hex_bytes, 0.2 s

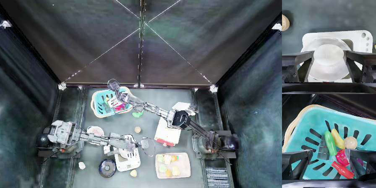R -148 1094 441, -50 82 29, 75 25 61, 61. L -18 1166 144, 14 99 5, 18 2 -98, 49. Camera 1252, 3 91 41, 100 -4 0

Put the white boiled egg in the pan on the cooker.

7A382470A7DE7416510117FA8138588127F77FE51C
